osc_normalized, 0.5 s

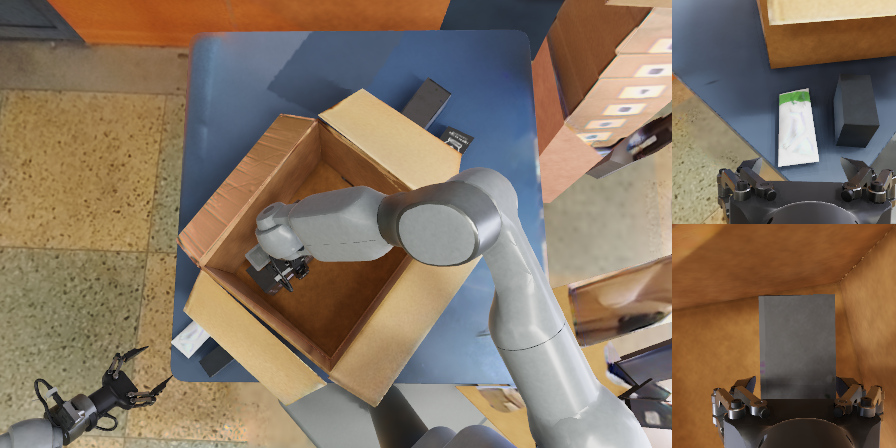R 521 -87 71, 0 11 -99, 100 -1 0, 89. L 539 286 90, 1 -64 -77, -100 -1 0, 89. Camera 357 -101 1138, 13 -12 -98, -68 -74 0

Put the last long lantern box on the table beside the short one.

[0.004, -0.001, 0.003, 0.000, 0.000, 0.000, -1.00, -0.012, 0.075, 0.061, 0.000, 0.000, 0.000, -1.00]
